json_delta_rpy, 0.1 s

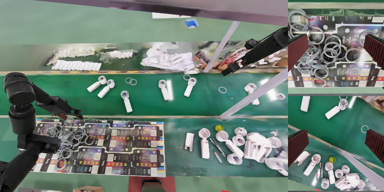R 485 -328 415, 34 2 -94, 43 -89 14, 86. L 372 464 140, 1 -2 -100, -1 -100 2, 86. Camera 114 33 810, 52 3 -85, 1 -100 -3

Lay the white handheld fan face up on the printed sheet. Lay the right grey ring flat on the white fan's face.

{"right": {"position": {"x": 5.5, "y": 13.3, "z": -9.2}, "rotation": {"roll": 1.0, "pitch": 1.0, "yaw": 0.0}}}
